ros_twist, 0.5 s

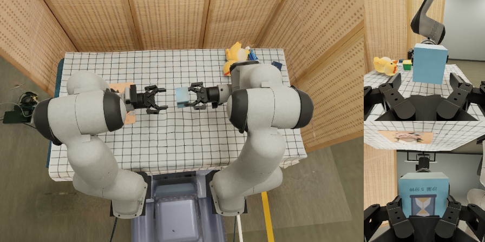R 397 -42 205, -8 100 -5, -100 -8 -3, 63. L 396 55 201, 10 -99 -2, -99 -10 6, 85. Camera -47 2 1170, 32 -2 -95, -2 -100 1

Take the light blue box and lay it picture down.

right_twist: {linear: {x: 0.002, y: 0.006, z: 0.002}, angular: {x: 0.03, y: 0.01, z: 0.00}}
right_gripper: {position: 0.023}
left_twist: {linear: {x: -0.001, y: -0.004, z: 0.000}, angular: {x: -0.02, y: -0.01, z: -0.02}}
left_gripper: {position: 0.085}
